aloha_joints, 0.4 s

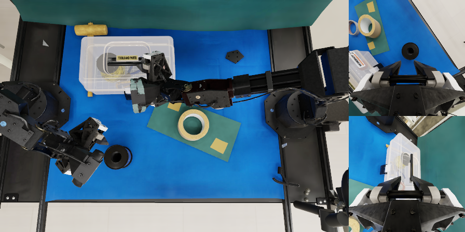R joints 3 17 5 -62 36 25, 81 92 185, 49 67 -56, 72 5 69, 35. L joints -35 -22 41 10 49 -2, -151 201 161, -10 -39 -92, -80 58 -15, 41. Camera -175 10 793, 20 -4 -98, 0 -100 4
[-0.604, -0.385, 0.707, 0.173, 0.861, -0.042, 0.66, 0.056, 0.296, 0.089, -1.079, 0.629, 0.428, 0.57]

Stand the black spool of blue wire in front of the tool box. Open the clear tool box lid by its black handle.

[-0.716, -0.155, 0.515, 0.206, 1.076, -0.053, 0.65, 0.053, 0.276, 0.075, -1.090, 0.627, 0.435, 0.55]
